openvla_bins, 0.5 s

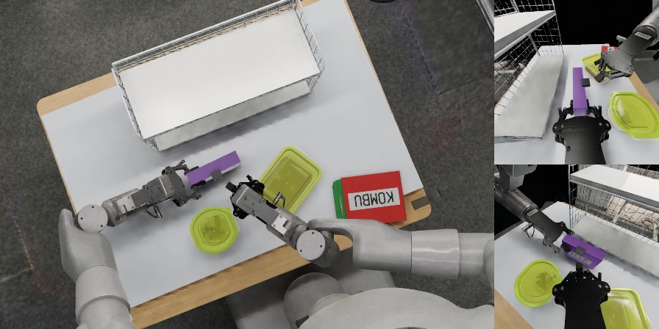R -33 51 1286, -68 -44 59, 54 -84 0, 0. L -116 30 1311, 80 -35 50, 43 90 -7, 28. Camera 1378, 0 -8 -100

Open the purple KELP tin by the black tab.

120 130 133 121 117 151 0 128 128 128 128 128 128 0
